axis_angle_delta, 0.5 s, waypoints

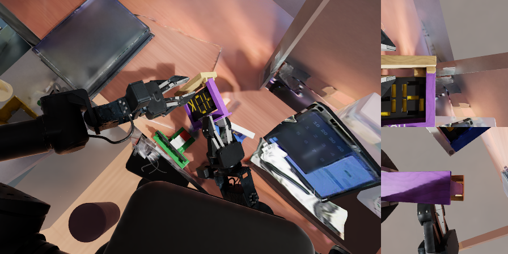R 324 19 180, 76 58 29, -64 59 49, 34. L 377 111 187, 68 -69 -26, -73 -66 -14, 33. Camera 154 28 853, 19 6 -98, 31 -95 0

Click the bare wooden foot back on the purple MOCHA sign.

right position: 0.0 0.0 0.0; rotation: 0.95 -0.19 -0.26 0.2; gripper: 0.0
left position: -2.4 2.5 0.9; rotation: -0.48 -0.46 0.75 0.3; gripper: 3.4
